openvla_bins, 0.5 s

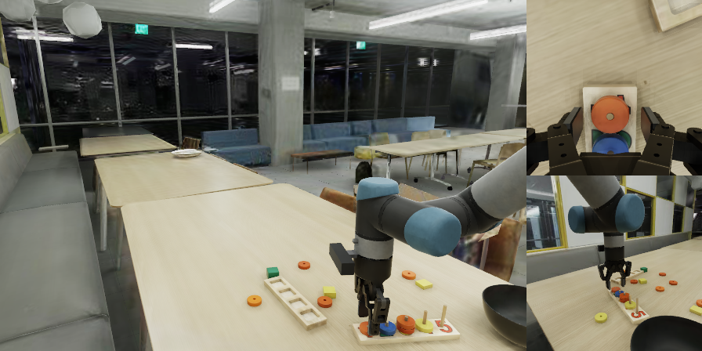R 223 304 731, 1 97 23, -7 -23 97, 52. Camera 509, -1 -97 -23

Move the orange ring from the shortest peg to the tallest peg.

128 129 128 128 128 128 155
